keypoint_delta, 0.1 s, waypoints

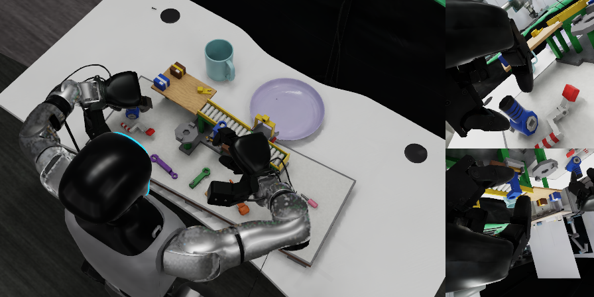R -4 1203 694, -59 69 43, -34 -69 64, 25, tips -9 68 131, -8 104 129, -48 45 62. L -224 1280 862, 0 92 39, -100 -1 4, 43, tips 4 -62 133, 4 -110 132, -40 -46 63. Camera 1383, 0 86 50, 100 0 0

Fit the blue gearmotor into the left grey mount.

R500500500499498503502504497t500499500i500501500 L494508503494501499505500500i500502500
